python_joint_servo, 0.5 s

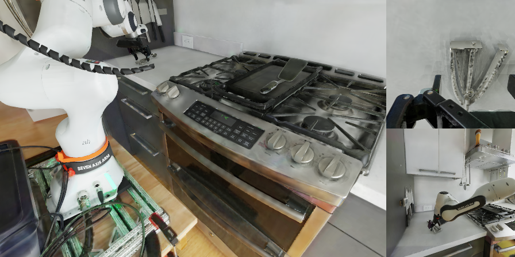R joints 51 50 -2 -65 -9 133 28, 563 630 17, 29 15 -95, -45 90 1, 83. Camera -56 -513 371, 55 60 -59, 73 -69 -2
arm.servo_j([0.886, 0.875, -0.029, -1.128, -0.163, 2.319, 0.489])
arm.gripper.move(0.083)

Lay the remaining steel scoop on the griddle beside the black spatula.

arm.servo_j([0.888, 0.873, -0.035, -1.150, -0.184, 2.357, 0.495])
arm.gripper.move(0.021)
